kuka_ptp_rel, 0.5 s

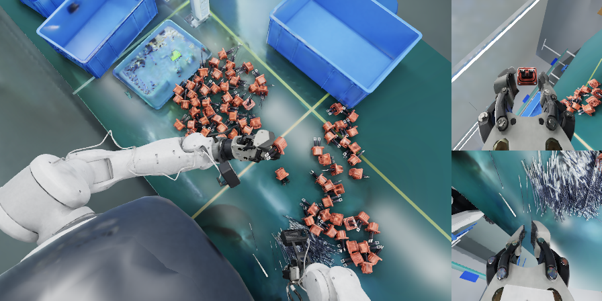R joints 29 -35 -59 -119 3 2 46, 262 -236 93, -11 15 -98, 78 -60 -18, 12. L joints 79 -69 -58 -87 120 28 42, 431 50 301, 54 -65 53, -1 -64 -77, 42. Camera 203 -10 1034, 17 19 -97, 74 -68 0

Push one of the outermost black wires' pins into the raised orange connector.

R: PTP_REL {A1 -2.75, A2 1.26, A3 -4.47, A4 -2.14, A5 -13.32, A6 2.68, A7 -2.24}
R: GRIP(11.7)
L: PTP_REL {A1 0.05, A2 0.00, A3 -0.05, A4 0.00, A5 0.06, A6 0.00, A7 -0.10}
L: GRIP(0.0)
